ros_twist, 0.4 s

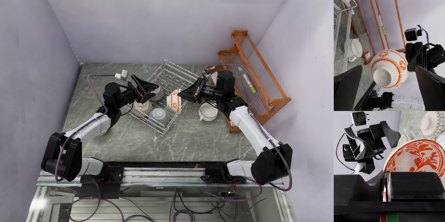R 293 -63 307, 42 87 -26, 7 -32 -95, 4. L 328 60 284, 63 -78 -1, -22 -19 96, 91. Camera -189 29 957, 52 -4 -86, 0 -100 4

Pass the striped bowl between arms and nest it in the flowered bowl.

right_twist: {linear: {x: -0.050, y: -0.055, z: -0.082}, angular: {x: -0.69, y: -0.12, z: 0.13}}
right_gripper: {position: 0.000}
left_twist: {linear: {x: 0.086, y: 0.000, z: -0.026}, angular: {x: 0.71, y: -0.18, z: -0.05}}
left_gripper: {position: 0.091}
